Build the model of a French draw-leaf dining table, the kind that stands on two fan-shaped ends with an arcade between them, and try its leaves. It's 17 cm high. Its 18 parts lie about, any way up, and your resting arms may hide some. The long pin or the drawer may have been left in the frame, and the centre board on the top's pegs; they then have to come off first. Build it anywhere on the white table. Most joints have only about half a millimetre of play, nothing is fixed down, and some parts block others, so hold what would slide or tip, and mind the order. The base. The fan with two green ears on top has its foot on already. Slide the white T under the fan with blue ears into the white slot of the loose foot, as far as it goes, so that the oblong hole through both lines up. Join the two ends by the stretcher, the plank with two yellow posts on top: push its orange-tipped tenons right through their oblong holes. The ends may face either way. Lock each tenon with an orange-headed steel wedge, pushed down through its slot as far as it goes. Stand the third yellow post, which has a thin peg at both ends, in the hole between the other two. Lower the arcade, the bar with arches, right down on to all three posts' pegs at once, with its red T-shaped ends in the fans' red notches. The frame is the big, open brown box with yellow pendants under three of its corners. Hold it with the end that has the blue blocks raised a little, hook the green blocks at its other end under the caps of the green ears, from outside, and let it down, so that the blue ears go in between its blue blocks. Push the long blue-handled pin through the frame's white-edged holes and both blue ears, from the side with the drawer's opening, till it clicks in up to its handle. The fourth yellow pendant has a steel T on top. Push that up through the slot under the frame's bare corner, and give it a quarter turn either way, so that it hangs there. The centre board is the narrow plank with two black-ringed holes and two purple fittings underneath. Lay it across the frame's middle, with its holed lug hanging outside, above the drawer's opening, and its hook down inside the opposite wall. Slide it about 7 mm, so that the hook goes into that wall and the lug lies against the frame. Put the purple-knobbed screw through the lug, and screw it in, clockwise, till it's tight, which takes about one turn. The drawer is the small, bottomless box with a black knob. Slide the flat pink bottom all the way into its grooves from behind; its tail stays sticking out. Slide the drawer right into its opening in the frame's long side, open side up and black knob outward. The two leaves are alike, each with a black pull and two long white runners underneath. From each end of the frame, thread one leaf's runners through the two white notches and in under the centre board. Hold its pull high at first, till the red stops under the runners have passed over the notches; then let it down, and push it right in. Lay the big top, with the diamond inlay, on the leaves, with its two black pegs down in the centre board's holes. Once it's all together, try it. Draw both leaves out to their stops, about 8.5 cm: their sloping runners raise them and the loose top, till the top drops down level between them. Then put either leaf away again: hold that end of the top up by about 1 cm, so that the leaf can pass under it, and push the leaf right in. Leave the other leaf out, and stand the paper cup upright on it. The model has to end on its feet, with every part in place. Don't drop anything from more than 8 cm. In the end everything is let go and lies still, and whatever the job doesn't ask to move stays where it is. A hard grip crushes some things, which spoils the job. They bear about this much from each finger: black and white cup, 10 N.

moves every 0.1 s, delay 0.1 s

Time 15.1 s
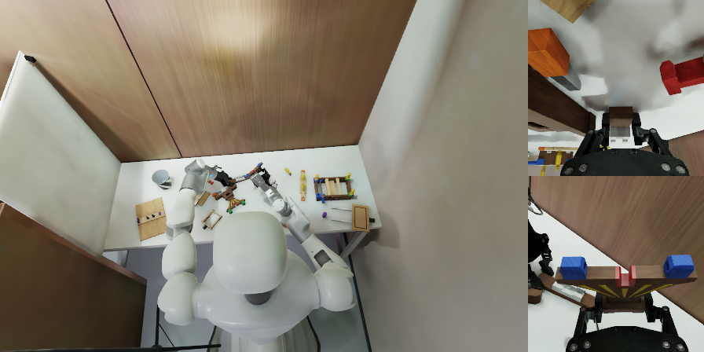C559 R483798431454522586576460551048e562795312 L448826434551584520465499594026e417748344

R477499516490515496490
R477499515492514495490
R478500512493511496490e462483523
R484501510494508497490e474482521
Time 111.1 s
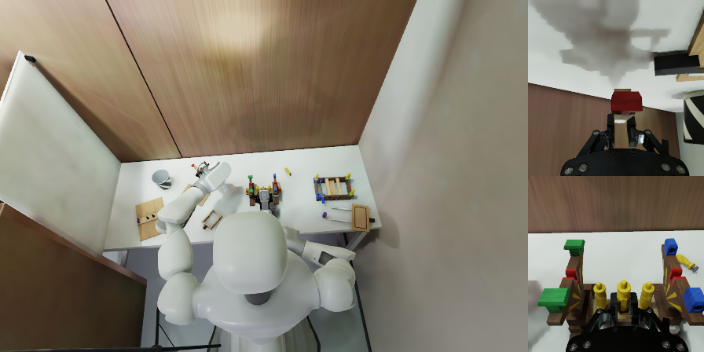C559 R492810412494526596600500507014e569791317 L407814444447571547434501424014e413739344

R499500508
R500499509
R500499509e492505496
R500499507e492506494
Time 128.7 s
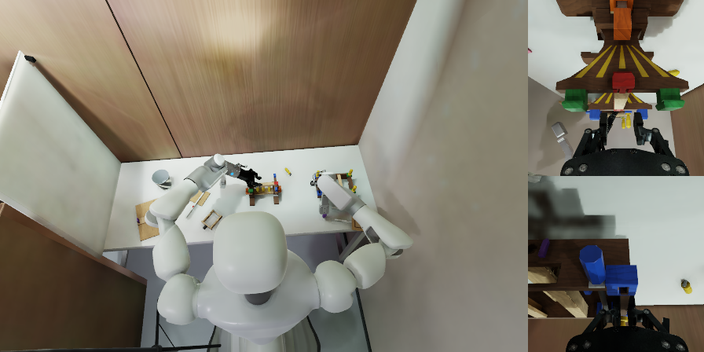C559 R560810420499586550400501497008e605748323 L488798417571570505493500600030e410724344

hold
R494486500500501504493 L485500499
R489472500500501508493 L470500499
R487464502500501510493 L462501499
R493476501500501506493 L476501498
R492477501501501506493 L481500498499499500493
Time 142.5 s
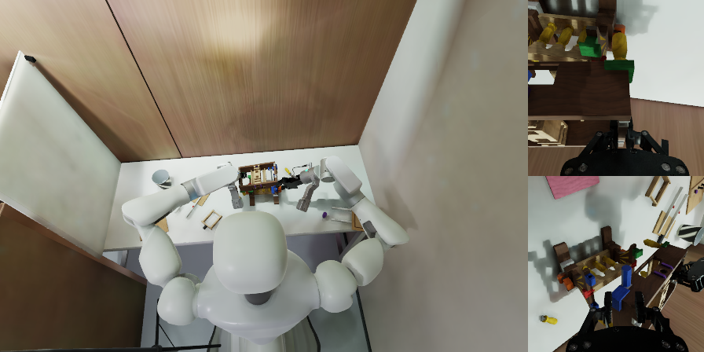C559 R510778397432572513427432495028e602746328 L465785417510586550401516493008e398708335

L504500504
L502500503
hold
hold
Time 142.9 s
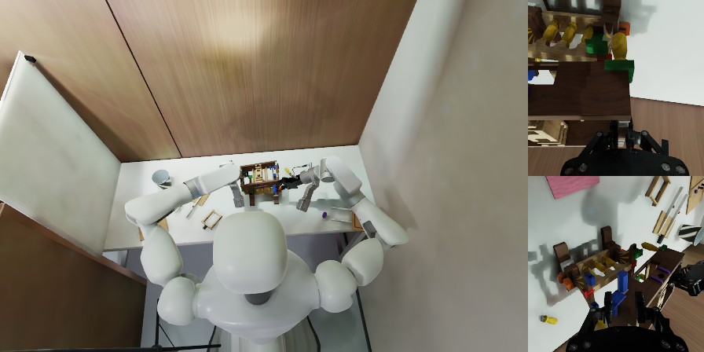C559 R510778397432572513427432495028e602746328 L466785418510586550401516493008e400708336

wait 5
R494506501500500502500
R490511502499499503500
R490512501499499503500
R492509501499500503500
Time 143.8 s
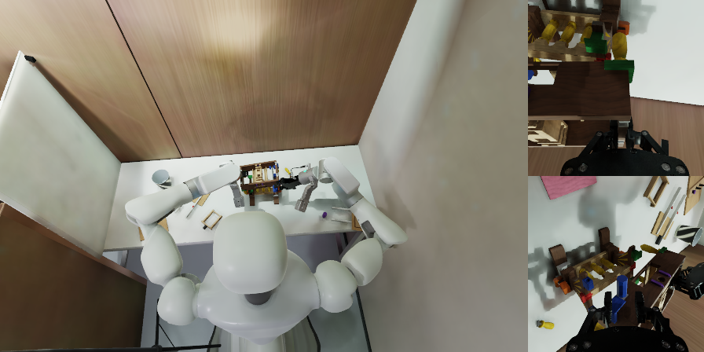C559 R508780398430571512428430495028e601747328 L466785419510586550401515493008e400708336

R495505500
R496504501
R495505502
R494506501
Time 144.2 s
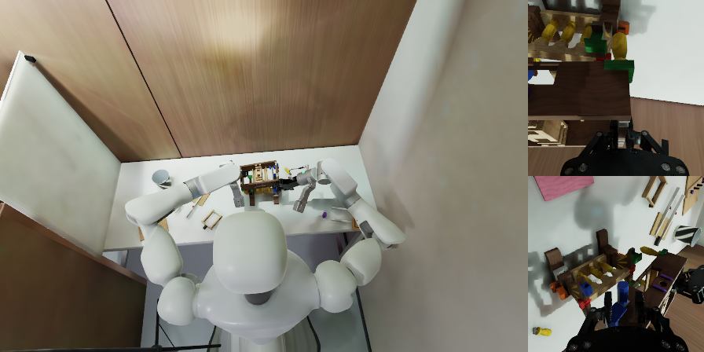C559 R506782398429570512430429495028e600749329 L466785419510586550401515493008e400708336

R494506500
R496504500
R497503500
R497503500
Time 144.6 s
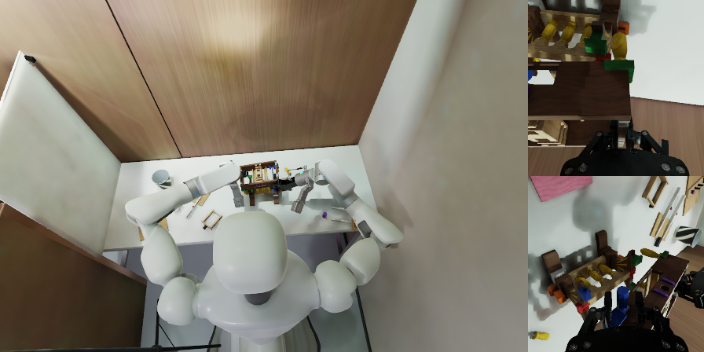C559 R504784398429569512430429495028e599750329 L466785419510586550401515493008e400708336

R498503500500500501472
R499502500500500501472
R499501499500500500484
R500500500500500500487
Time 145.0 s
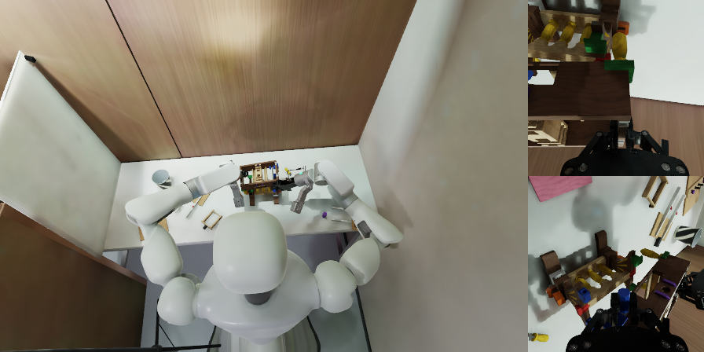C559 R504785399429569512430429495013e599750329 L466785419509586550401515493008e400708336

R500500500500500500487
R500500500500500500487
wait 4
R500500498
R500500496
R500500494
R500500494
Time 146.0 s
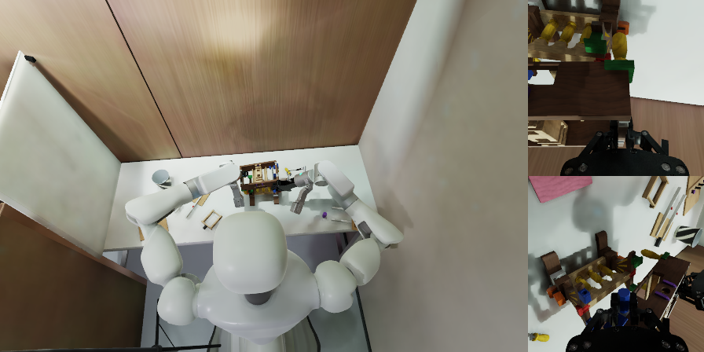C559 R504785398429569513430429495013e599750329 L466785419509586550401515493008e400708336

R500500494
R499500494
R499500494
R500500494
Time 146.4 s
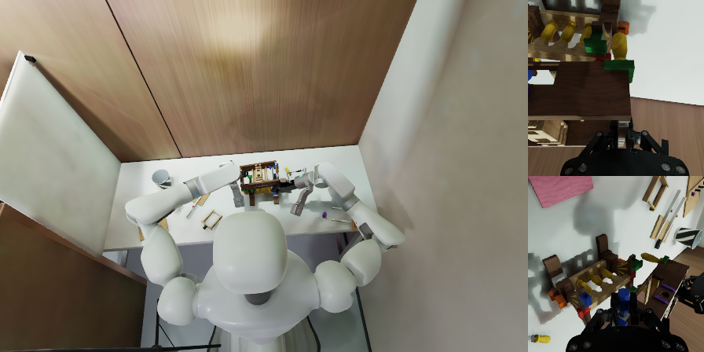C559 R504785396429569513430429495013e600750328 L466785419509586550401515493008e400708336

R500500496
hold
hold
hold
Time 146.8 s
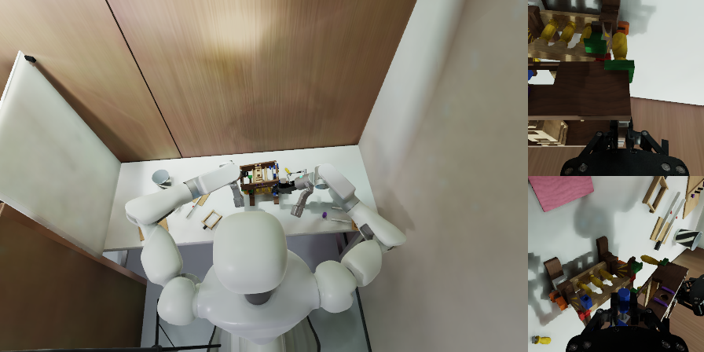C559 R504785395429569513430429495013e602750326 L466785419509586550401515493008e400708336

R500500490
R500500481
R501500478
R501500478
R501500477
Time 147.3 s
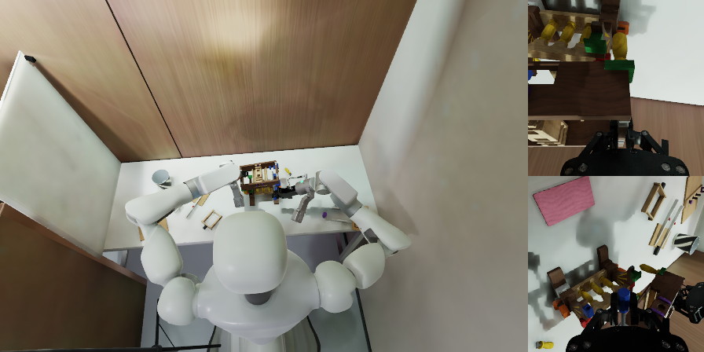C559 R504785388429569513430429495013e605749322 L466785419509586550401515493008e400708336

R501500477
R501500480
R501500483
R501500486
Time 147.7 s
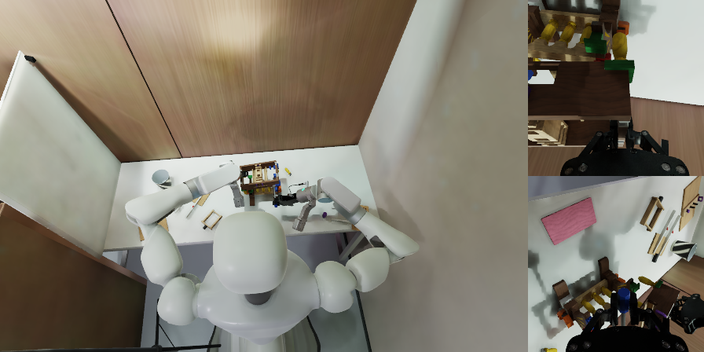C559 R505785379429569512430429495013e609748317 L466785419509586550401515493008e400708336

R500500492
R500500494
R500499493
R501500493
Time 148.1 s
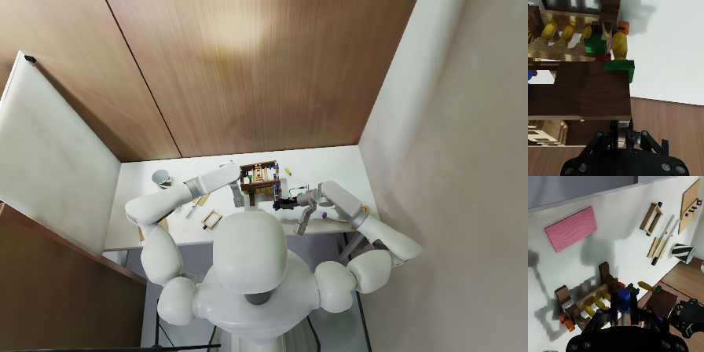C559 R505785375429569512430429495013e610747314 L466785419509586550401515493008e400708336

R501500493
R500500493
R500500494
R501500497
